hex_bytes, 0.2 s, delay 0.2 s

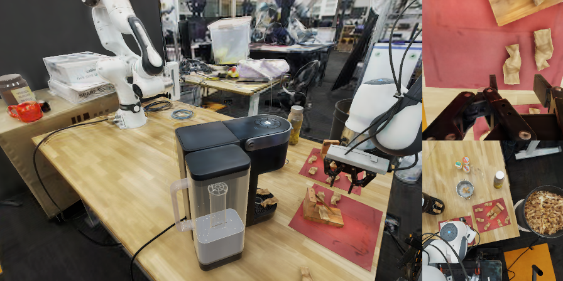R 415 484 520, 0 100 0, -78 0 62, 48. Camera 542, -1 50 87, 100 2 0

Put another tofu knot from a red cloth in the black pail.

8047FB87280080080073B
